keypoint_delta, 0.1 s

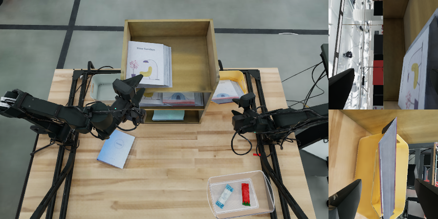R 303 894 421, -46 49 74, -12 -86 50, 56. L -82 631 377, 57 1 82, 0 100 0, 79. Camera 1029, -1 91 41, 100 1 0

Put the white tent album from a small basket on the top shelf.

R500500500500496502501504498 L485475485500506499500497500
